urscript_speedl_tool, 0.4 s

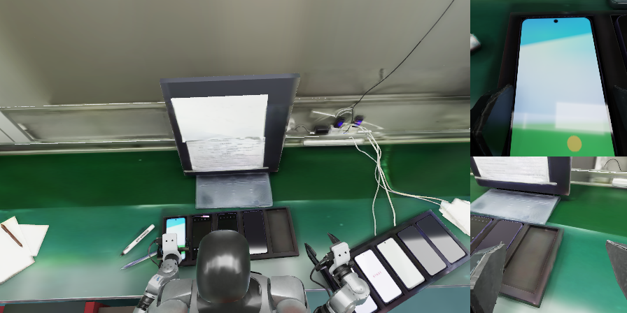R 253 915 284, -40 26 88, 91 7 40, 80. L -237 1057 332, -8 57 82, 100 2 8, 79. Camera 1086, -1 83 56, 100 2 0

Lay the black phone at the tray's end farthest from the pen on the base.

speedl(in_tool([0.000, 0.000, 0.000, 0.00, 0.00, 0.00]), a=5) # right
rq_move(0) # right
speedl(in_tool([0.052, 0.001, -0.003, -0.02, 0.03, 0.00]), a=5) # left
rq_move(0) # left
